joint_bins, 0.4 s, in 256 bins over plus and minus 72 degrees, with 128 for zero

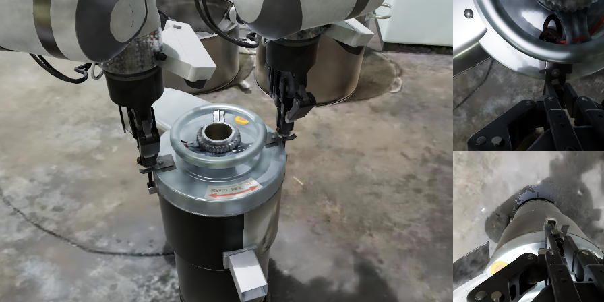R joints 19 26 1 -139 -1 166 -85, 449 -142 -20, 0 0 -100, -97 -25 0, 14. L joints -38 26 7 -143 -11 169 -128, 394 83 -26, 0 0 -100, -97 -25 0, 15. Camera -130 -3 428, 75 -5 -66, -8 -100 -1

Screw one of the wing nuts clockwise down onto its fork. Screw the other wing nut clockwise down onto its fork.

140 128 119 128 143 127 180 34 140 128 119 128 146 129 178 36
